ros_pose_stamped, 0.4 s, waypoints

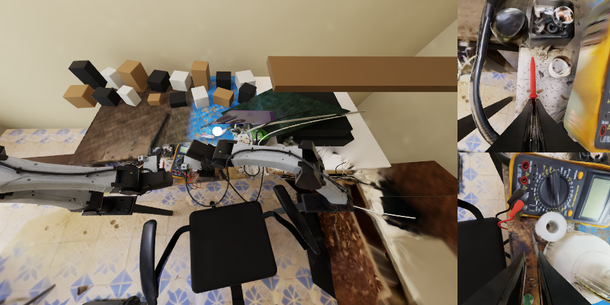R 145 84 68, 10 45 -89, 99 2 12, 19. L 141 281 30, 54 7 -84, 18 -98 4, 7. Camera -68 -34 657, 45 -2 -89, -1 -100 1
right_pose: {position: {x: 0.1450, y: 0.0840, z: 0.0682}, orientation: {x: -0.670, y: -0.704, z: -0.202, w: 0.124}}
right_gripper: {position: 0.0192}
left_pose: {position: {x: 0.1413, y: 0.2809, z: 0.0304}, orientation: {x: -0.954, y: -0.091, z: -0.286, w: 0.009}}
left_gripper: {position: 0.0067}

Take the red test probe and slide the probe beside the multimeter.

right_pose: {position: {x: 0.1487, y: 0.0780, z: 0.0436}, orientation: {x: -0.681, y: -0.702, z: -0.186, w: 0.100}}
right_gripper: {position: 0.0182}
left_pose: {position: {x: 0.1415, y: 0.2898, z: 0.0198}, orientation: {x: -0.952, y: -0.090, z: -0.291, w: 0.027}}
left_gripper: {position: 0.0000}
